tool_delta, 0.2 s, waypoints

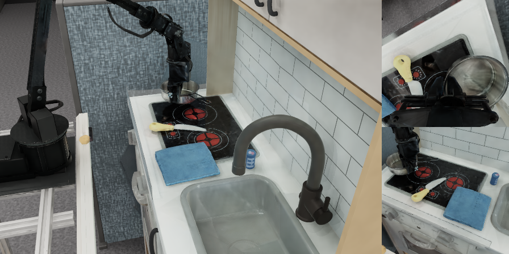R -36 440 811, -1 100 0, 21 0 98, 6. Camera 553, 0 54 84, 100 0 0

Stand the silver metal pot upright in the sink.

R498500494497496501494
